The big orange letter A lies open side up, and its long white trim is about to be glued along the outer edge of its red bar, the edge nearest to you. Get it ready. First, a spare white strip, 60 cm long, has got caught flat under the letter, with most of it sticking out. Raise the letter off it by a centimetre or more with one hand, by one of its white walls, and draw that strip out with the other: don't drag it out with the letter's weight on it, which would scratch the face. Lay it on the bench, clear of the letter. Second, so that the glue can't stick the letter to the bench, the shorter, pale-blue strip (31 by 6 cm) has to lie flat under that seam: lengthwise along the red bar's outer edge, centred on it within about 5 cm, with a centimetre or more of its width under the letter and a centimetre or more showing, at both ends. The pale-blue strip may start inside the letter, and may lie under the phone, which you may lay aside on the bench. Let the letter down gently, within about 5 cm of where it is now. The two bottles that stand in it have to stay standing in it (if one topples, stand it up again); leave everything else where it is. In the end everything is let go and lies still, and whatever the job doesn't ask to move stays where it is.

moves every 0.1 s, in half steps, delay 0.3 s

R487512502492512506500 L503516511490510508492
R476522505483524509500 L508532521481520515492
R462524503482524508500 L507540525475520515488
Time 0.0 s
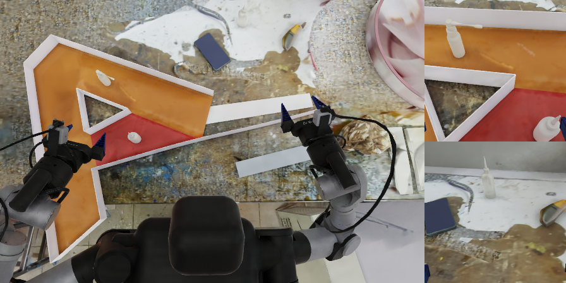C579 R576711324474527593596503526104e610734217 L414710298519557580597500477104e379683184

R462524503482524508500 L505538527475520515492
R462526503482524508500 L505538527477520517488
R463524505483526509500 L505538527477520517491
R466524504482526508496 L507538525475520518488
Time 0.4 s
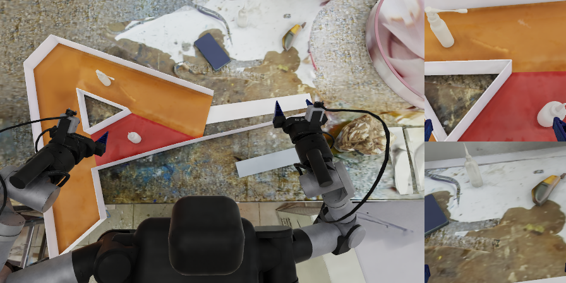C579 R572716325488537592599513508103e612728225 L416716302523569568593506463091e377679196

R466524504482524508500 L507538525477520517491
R468524506482526511500e476438573 L505538527477522517488
R465524506482526511500e471440571 L505538527475520515492
R472522507480526507500 L505538527477520517488
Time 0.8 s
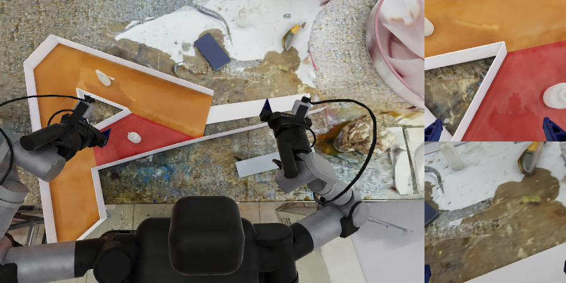C579 R565721325503549587597520485101e610718241 L418724307522583551584510447076e377675215

R468526506481526509500 L505538527477520517491
R466526504481526512500e468424547 L505538527475520518488
R473524505481528509500e466424540 L505538527475520518491
R473520508482528508495 L505538527477520517488
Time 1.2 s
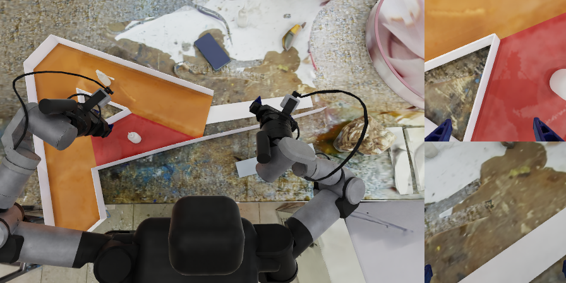C579 R559727326516561577589525462100e603709256 L419732312518593532573510432062e382674233

R472524507481528509495 L504538525477520517491
R471524506481528509500 L504538525477518517488
R472524504481528509500 L503538527477518517491
R471524506482528511500 L499522516488510510495e547500540
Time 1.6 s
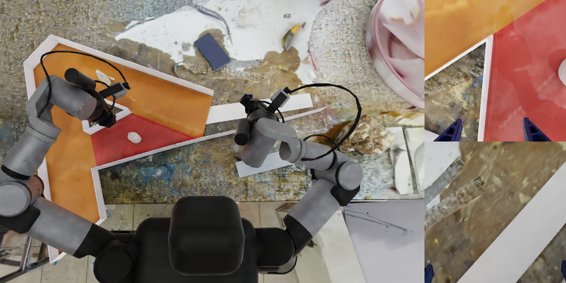C579 R552733327524573563577525441096e595697265 L421740318509599513559505419046e392675251

R472524507482530511500 L497506506e516490509
R472524504481530512500 L496496502
R472524504481528512500
R472524504481528509500
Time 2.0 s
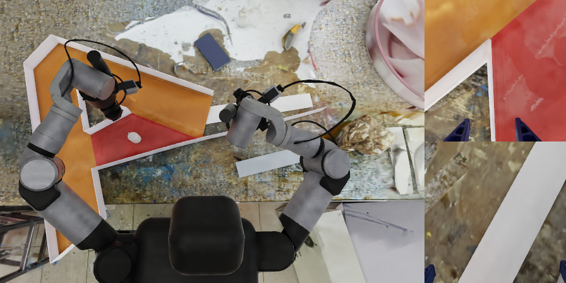C579 R546739328529584546561521424095e584692272 L422746321500600500550500413036e402677262

R471526506481530509500e448482515
R473522505482528511495e454482512
R480516507486524509495
R483514504489518506500
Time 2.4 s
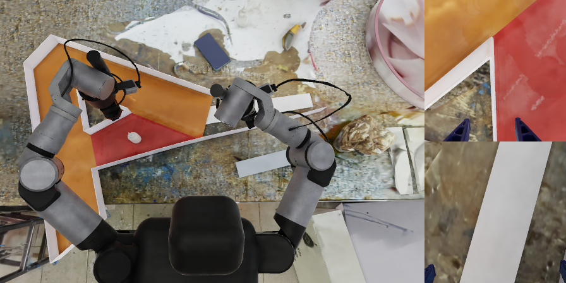C579 R539744328530592527542513410095e574691276 L422746321500600500550500413036e402676262

R490508502494510503500
R493506502494508503500e487478499
R490508502493510505500e484474499
R497504506496510502500 Le507490501
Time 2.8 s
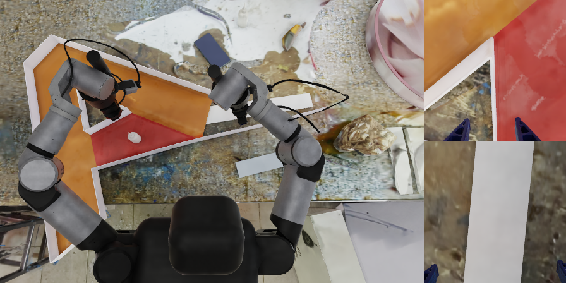C579 R535748329527595514528506404091e566689278 L422746321500600500550500413036e403676262

R493506502496508502500 Le507488501
R490506502494508503500
R492506500494508503500e482484499
R492504500497508503500e486478498
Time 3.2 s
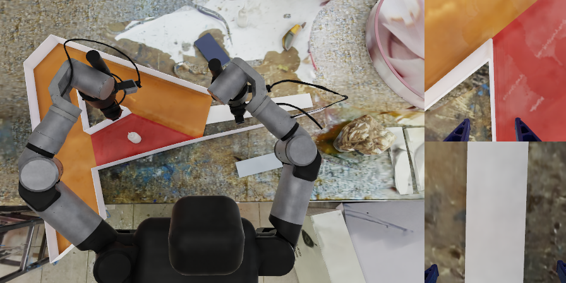C579 R533750329525596508522503402091e562686278 L422746321500600500550500413036e403675262

R502498504
hold
hold
hold
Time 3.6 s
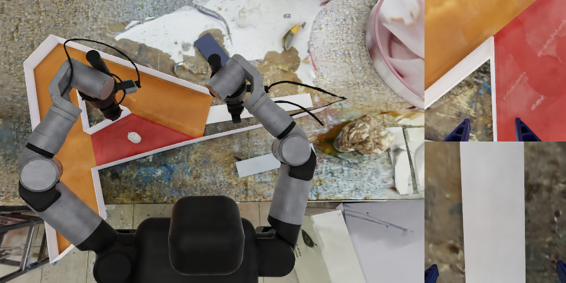C579 R531751329524597504517500401091e559684278 L422746321500600500550500413036e403675262

hold
R499528501 L501530501500500500493
R500554503 L501556501500500500493
R504544498 L497546494
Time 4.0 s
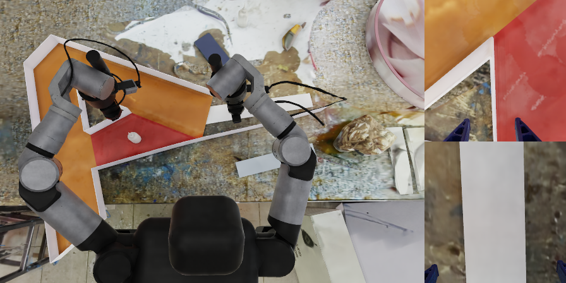C579 R532751329524597504516500401091e559685278 L422746321500600500550500413036e403675262

R501536499 L497538497497500500492
R499540501 L499542501500500500492
R501544499e496508502 L497544497499498501495
R501528499e494498500 L498528496
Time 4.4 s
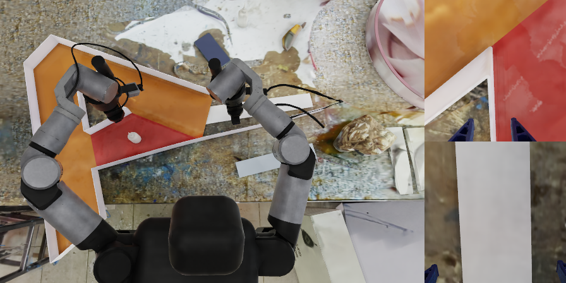C579 R532757329524597504516500401091e560687279 L422753322500600500550500413030e402677262

R504518501 L497512497499500501477
R500518500 L497504500500500500478
R501516499 L499502499500500500491
R501508499
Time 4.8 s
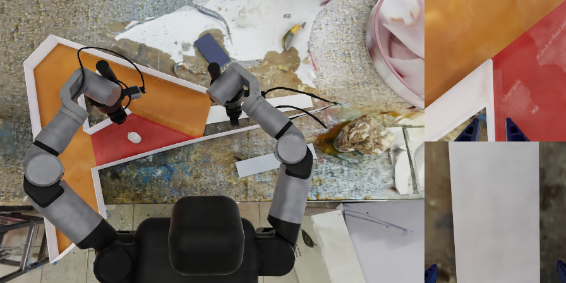C579 R531765330524597504516501401091e560689279 L422760322500600500550500413016e402679263

R501504499
R501504499499500499460 L499498499
R501504499499500499460 L496494499500500497498
R501502499500500500470 L496490499
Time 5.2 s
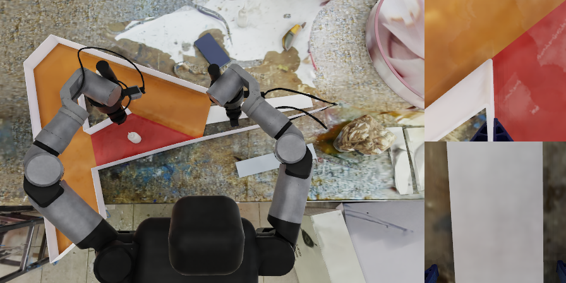C579 R532766330524597505516501401091e560690279 L422760322500600500550500413003e402680263

R500502500500500500480 L497486500501498496498
R500502500500500500480 L501484501
R500502500500500500480 L501484501501500496498
L501482501501500496498
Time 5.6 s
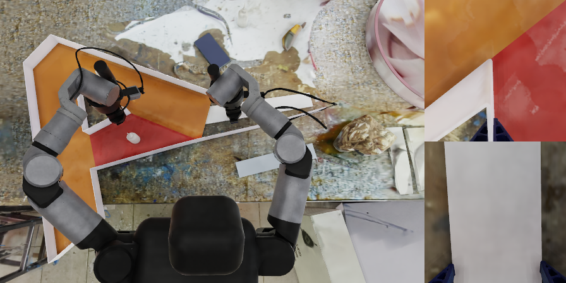C579 R531766330524597504516501401066e560690279 L422760321501600500550500413003e402680263

Re496490499 L501480501503500494498
Re496490499 L503484503
L503490503
L503492503
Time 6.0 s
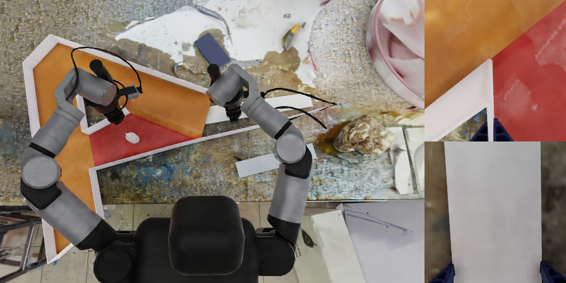C579 R532766330524597504516500401066e560690279 L421758321504600500550499413003e401679262

L504492504
L504492504
L503492503
L503494503
L501496501
hold
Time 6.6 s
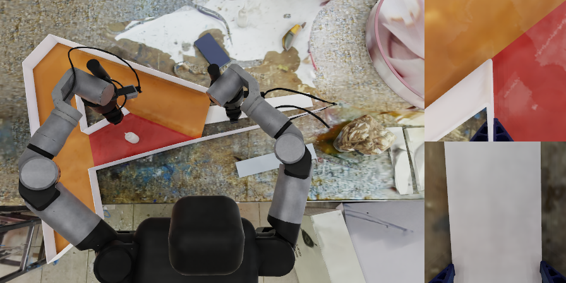C579 R532766330524597504516500401066e560688279 L421757321505600501550498413003e400679261

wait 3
L500494500
L500490500500500497498
L499492501
hold
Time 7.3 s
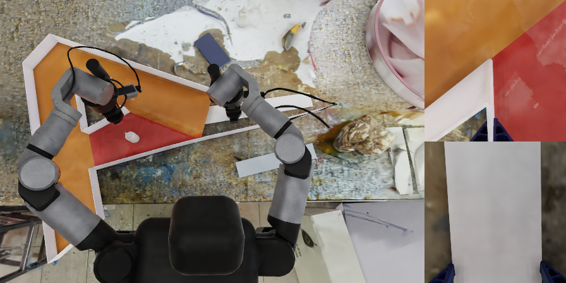C579 R532766330524597504516500401066e560688279 L422757321505600501550499413003e400679261

R514498502
R529494504
R552496512
R563498514
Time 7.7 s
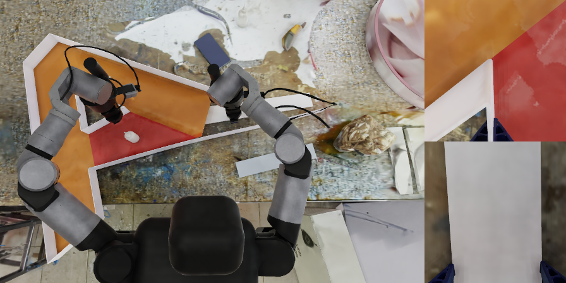C579 R532766330524597504516501401066e560688279 L422756321506600501549498413003e400678261

R552498512
R550498513500498500490
R560498517
R553498513
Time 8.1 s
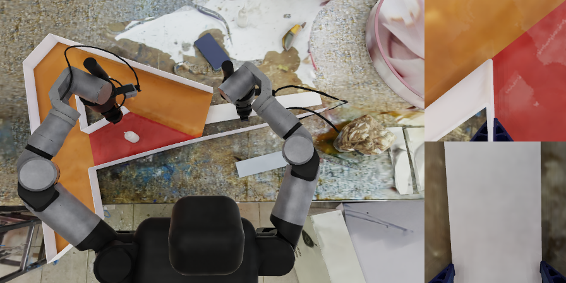C579 R542766332524597504516500401066e566688278 L422755322506600501550498413003e400678261

R550498513
R560496517500498500490
R553496513
R550498513
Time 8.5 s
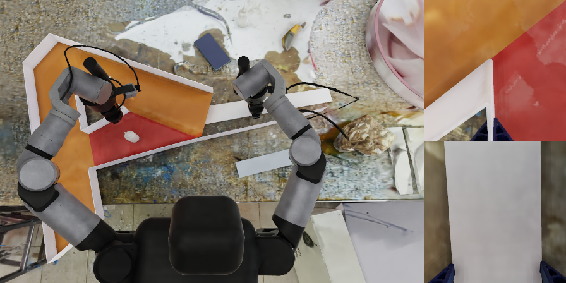C579 R552766334524597504518500402066e570688277 L422755322506600501550498413003e400678261

R562498516501498501490
R554498512
R550498513
R557498517
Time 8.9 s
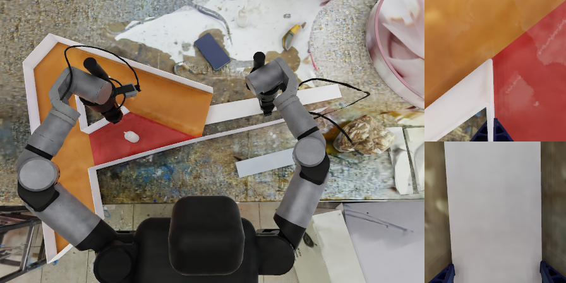C579 R564766337524597505520500402066e573689276 L422755322506600501550498413003e400678261

R550498513500500500490
R540498509
R534498510
R533496508
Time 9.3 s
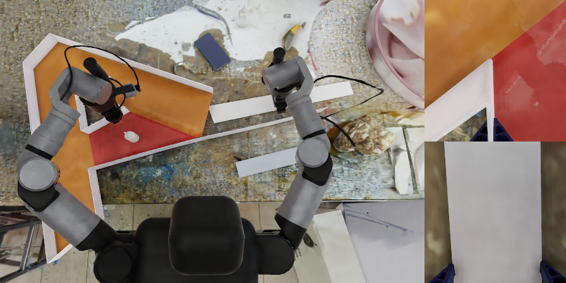C579 R576766340524597505520500402066e575690276 L422755322506600501550498413003e400678261

R524498509
R519498506
R514498505
R507498504
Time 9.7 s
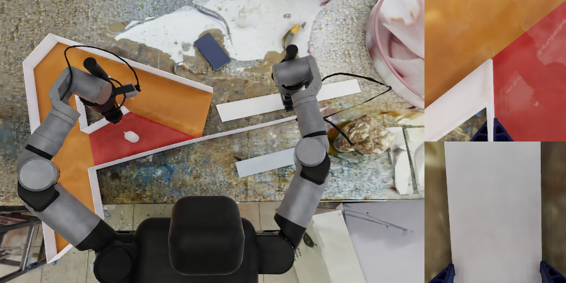C579 R583766342524597505521500402066e574692276 L422755322506600501550498413003e400678261

R506498503
R506498503
R509500502
R507500504
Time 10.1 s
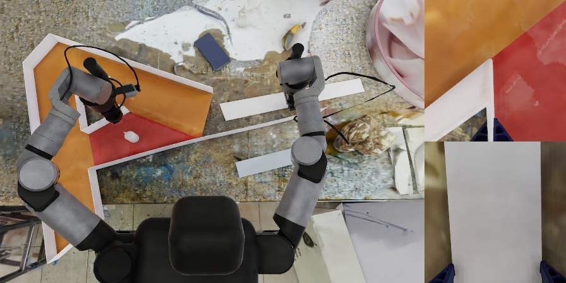C579 R587766343524597505521500402066e573693277 L422755322506600501550498413003e400678261

R507500504
R504498501
hold
hold
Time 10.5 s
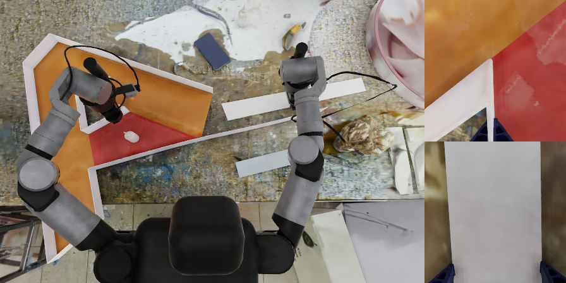C579 R589766343524597505521500402066e571694277 L422755322506600501550498413003e400678261

hold
hold
R499498501500498500516
R499500501500498500516
R499500501500500500512
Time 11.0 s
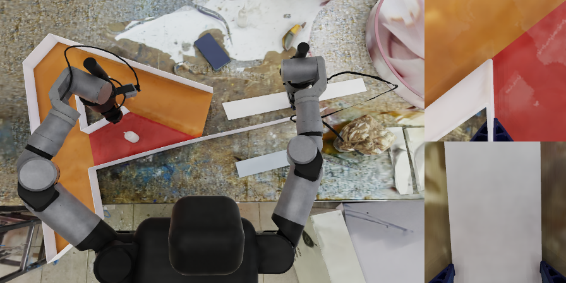C579 R589766343524597505521500402066e570694278 L422755322506600501550498413003e400678261

hold
Re507498498
Re508496497
Re508496497
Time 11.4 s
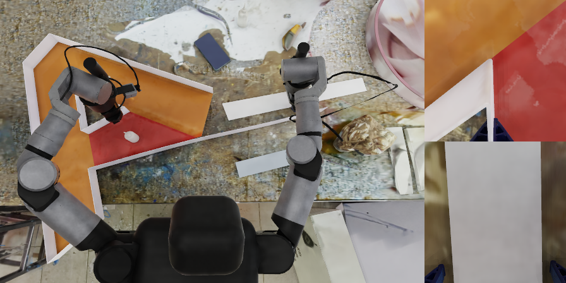C579 R589766343524597505521500402081e570694278 L422755322506600501550498413003e400678261

R491462498e517476494
R481426494e517456491
R471406496e511448491
R471410493
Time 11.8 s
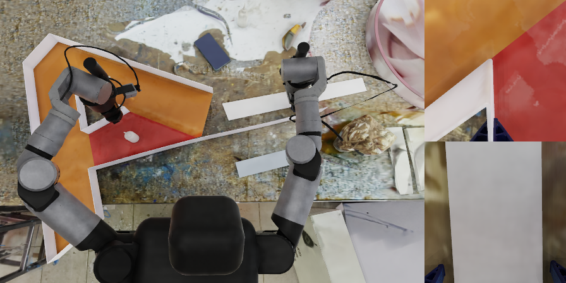C579 R589765343524597504521499402081e570693278 L422755322506600501550498413003e400678261

R473428476502498504500
R477444457
R482472437497496506500
R477490433496494510500
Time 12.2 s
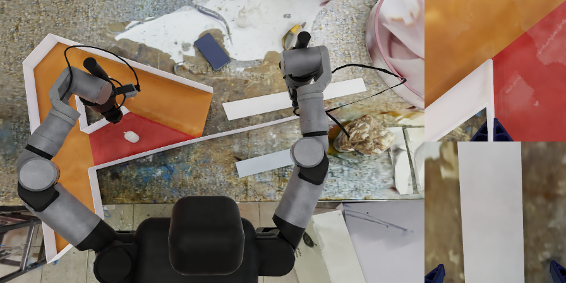C579 R584748341523597505520500402081e572684275 L422755322506600501550498413003e400678261

R487500428496496510500
R485504427498496509500
R485504427498496509500
R483504427496496507500
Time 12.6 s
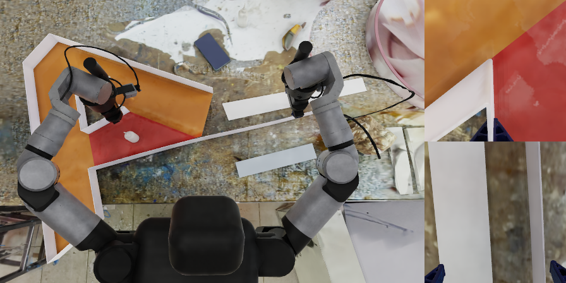C579 R580742328518598504521500402081e588678266 L422755322506600501550498413003e400678261

R489504455
R489506455497498506500
R489510438498498509500
R488512427498498509500
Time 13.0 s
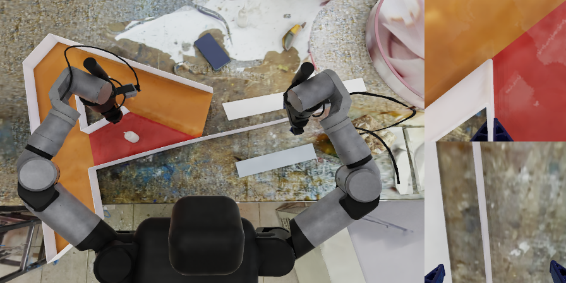C579 R578742315513599503523500403081e599676256 L422755322506600501550498413003e400678261

R491508454
R492512455497498503500
R490520440497500506500
R490522434496498507500
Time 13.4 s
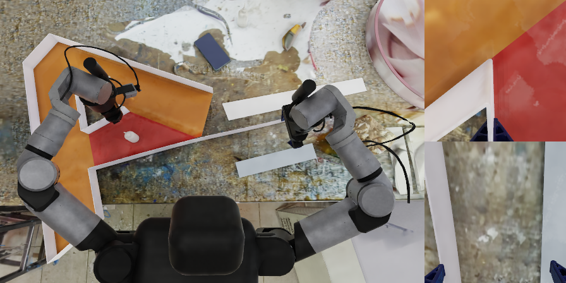C579 R576743304508600503523501403081e606675247 L422755322506600501550498413003e400678261

R492516455
R494514462497500503494
R494514462499500504494
R494514465
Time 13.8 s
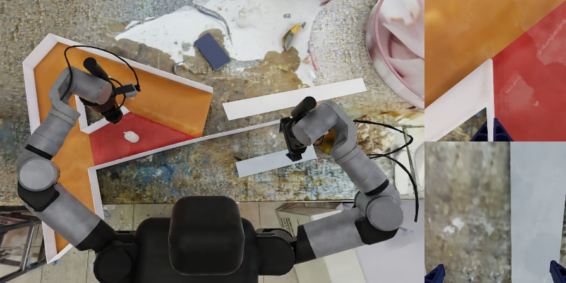C579 R574746294505600502524501403081e610675240 L422755322506600501550498413003e400678261

R494512471497500503500
R496510475
R498508479497502503500
R498508482
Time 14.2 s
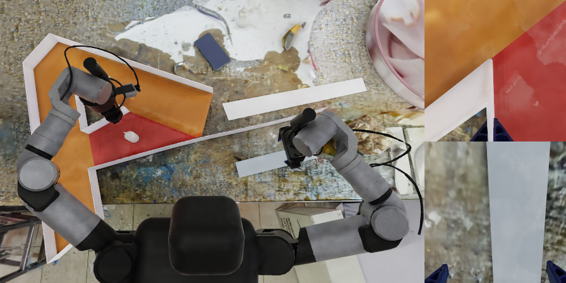C579 R573749287503600502525501403075e612675235 L422755322506600501550498413003e400678261

R498508482
R496508483497500503500
R498508485
R499506486
